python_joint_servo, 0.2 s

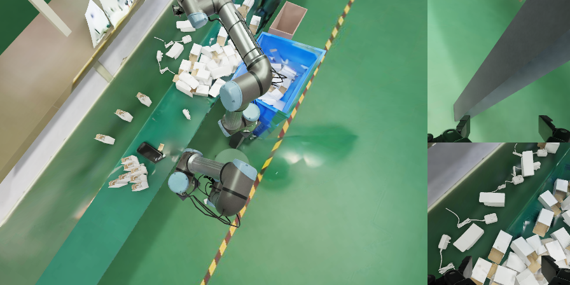R joints 75 -89 80 -104 -100 -161, 588 -371 445, 32 -26 -91, -59 -80 3, 88. L joints -69 -48 147 -149 -102 -57, -92 182 -173, 51 43 -74, 86 -23 46, 88. Camera -159 178 1349, 16 -16 -98, -71 -71 0
right.servo_j([1.302, -1.558, 1.401, -1.807, -1.743, -2.811])
right.gripper.move(0.088)
left.servo_j([-1.198, -0.837, 2.567, -2.595, -1.780, -1.000])
left.gripper.move(0.088)

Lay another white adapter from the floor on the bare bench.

right.gripper.move(0.087)
left.servo_j([-1.223, -0.806, 2.564, -2.620, -1.790, -1.007])
